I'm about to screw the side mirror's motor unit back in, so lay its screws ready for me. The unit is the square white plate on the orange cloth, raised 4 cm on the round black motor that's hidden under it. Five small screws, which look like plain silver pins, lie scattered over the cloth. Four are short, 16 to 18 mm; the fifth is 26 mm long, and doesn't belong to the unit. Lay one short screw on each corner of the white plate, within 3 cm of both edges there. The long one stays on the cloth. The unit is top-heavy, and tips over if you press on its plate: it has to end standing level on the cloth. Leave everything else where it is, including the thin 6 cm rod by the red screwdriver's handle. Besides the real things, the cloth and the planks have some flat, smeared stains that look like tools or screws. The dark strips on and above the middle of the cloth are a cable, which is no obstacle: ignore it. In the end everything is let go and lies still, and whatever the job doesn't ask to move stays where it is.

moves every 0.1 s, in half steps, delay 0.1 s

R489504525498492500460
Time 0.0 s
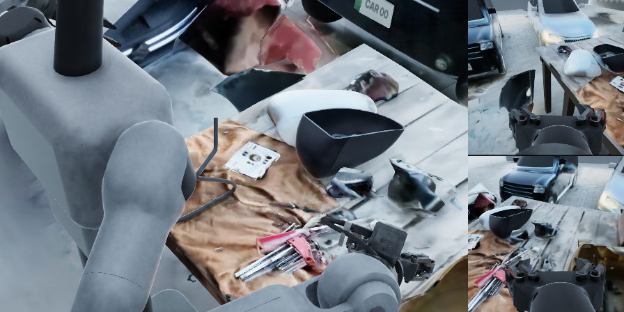C542 R569699410538557573589500454090e459666319 L427700578579557523528500404089e320669490

R476508553498484500460
R460514587492464503460e576440479
R450520606489448505460e620418478
R444532621479440507468
R442534627476438505481
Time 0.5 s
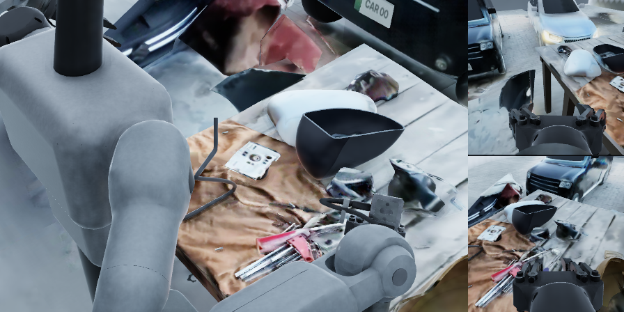C542 R560703430512564576599501484024e479657319 L427700578579557523528500404089e320669490

R439536634474438499493
R441540634471440497500e707466567
R437546632469440495500e709478599
R437556630467440492500
R436564626468440488500
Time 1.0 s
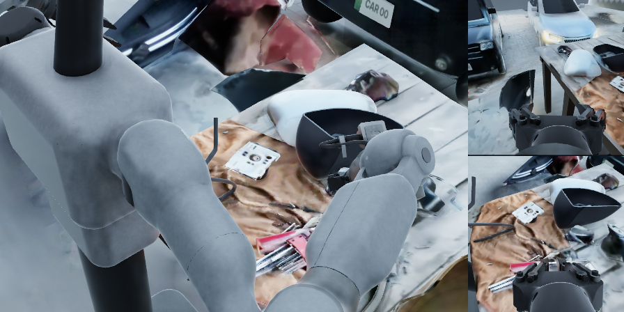C542 R547715460481583553594500533018e524648337 L427700578579557523528500404089e320669490

R440570624468442484500
R442588609465448480500
R459604597460448468500e610388739
R472602570459450462500
R477604545461456462500
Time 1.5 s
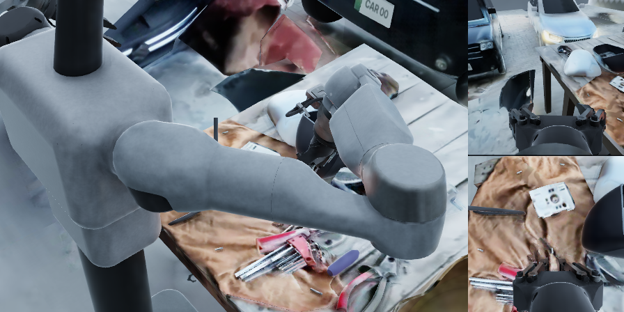C542 R536737485484597517572499570018e554635382 L427700578579557523528500404089e320669490

R488586519470470467500
R495566507479482474500e472424658
R502532500488492485500e478456585
R504508498495496494500
hold
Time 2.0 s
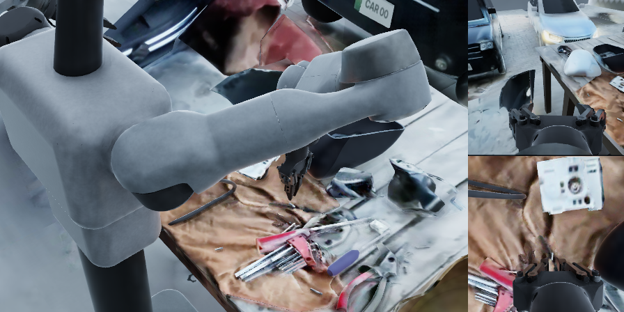C542 R534751487500600500561500579018e555620416 L427700578579557523528500404089e320669490

hold
hold
hold
R502516500 L512504484502508504460
R500530498 L525506469507514505460
R497534494e492494531 L540510447514534513460e491448525
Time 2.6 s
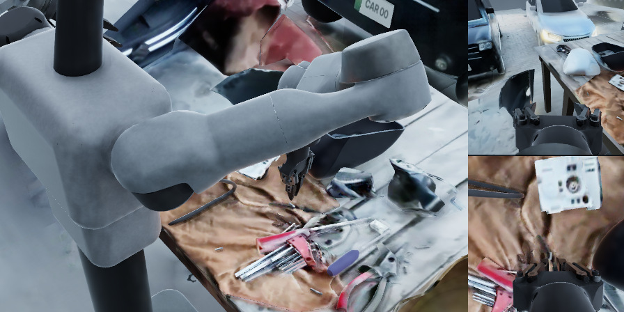C542 R535753487500600501561499579018e554620417 L429701576578558521524503403059e320666492

R498530496e486482538 L549516434520548518460e491432547
R504520498498498496493 L552520428523556522471
R502514500498498498493 L556522423523558522484
R498510500500500500484e485480528 L558524423525560521500
R500510500500500500487e480470533 L558528423525560521500
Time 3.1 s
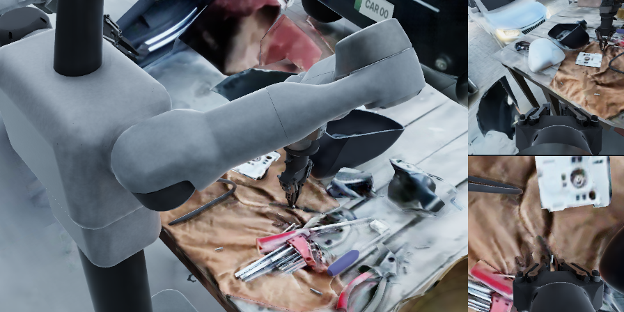C542 R534758487499600501562500579006e552618422 L443706558571571497473523406019e322656508

R504508498498498498494 L556532423525558521500
R504506496 L556534423525558521500
R504490496500490498500e474460523 L554538423525560523500
R504472496500480498500e464442522 L552542428525560521500
R504444502498454496497 L548550430523560522500
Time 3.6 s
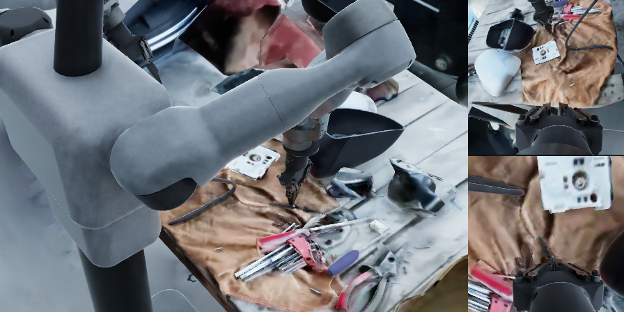C542 R534756487499600500556500583003e547610427 L457716540549586483425531441019e336652536

R498426514500434498497 L545556432523560524500
R489430546502426496497 L539566439523560522500
R480440571502424496497 L534572444523558522500
R471466594500422498497e489514548 L527582453523558524500
R470486604500422498497e504542556 L524586461523558524500
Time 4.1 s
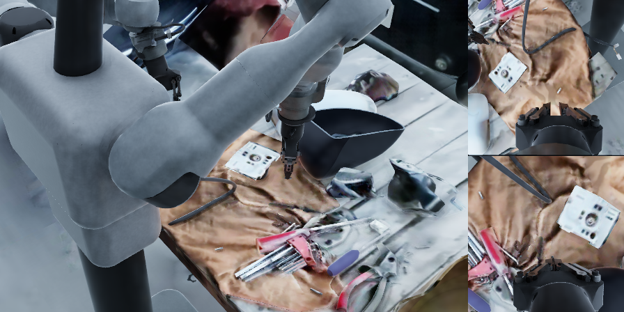C542 R531741499501600500491500600003e539601434 L467733527522597486402521496019e368652563

R461502599502422502497 L511586473523558524500e653492551
R464504587500422502497 L504580481523558524500e649482535
R471506566500442500497e509550539 L500560496520542518500
R478510553502462500497e521558522 L498546500514528513500
R481510526500484504497 L498524502507514507500
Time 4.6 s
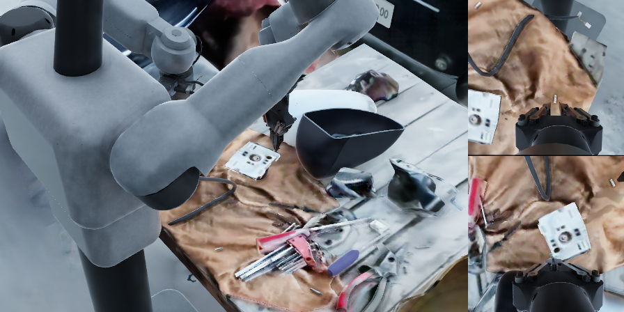C542 R524741518501600500437500577003e539609444 L469750523502600500408502540019e398651573

R493504507 L496510500e516488502
R496500500 Le506486501
R496500500
R496500500
R496500500
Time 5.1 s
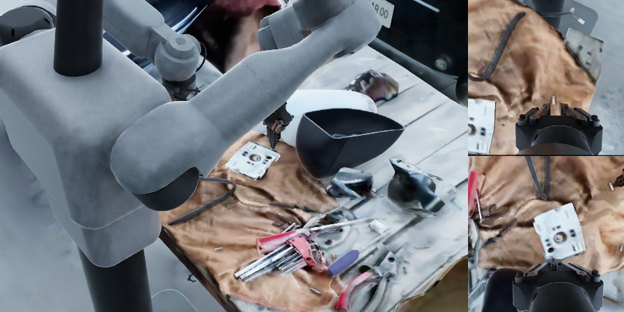C542 R523742519500600500436500577003e541614445 L469752523500600500409500541019e402651573

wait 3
R496514500 L502506496
R494526501 L503512492
R496526500e522540497 L499520494
R500520500e527544491 L498526498e512492501
R496510502502500502514 L496522500498498500493e512488501
R500502500502500500509 L498514502500500500493
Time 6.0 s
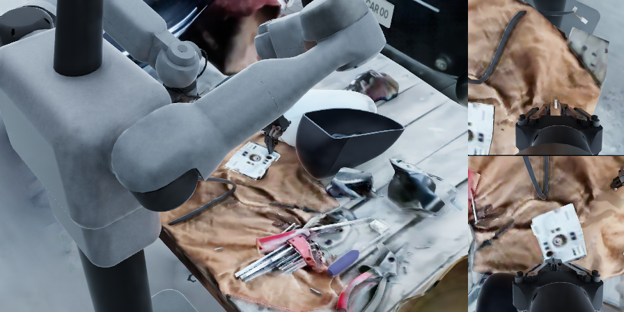C542 R522746519500600500436500577005e544619444 L469756521500600500409500541017e405651573

R497484490500502500512 L498508502500500500484
R492468481500504500507e518502468 L500506500500500500487
R481470456502510500505e528502448 L498504500500500502495
R466482431502514502500 L498504500
R454494399498514502500 L498486500500502500500
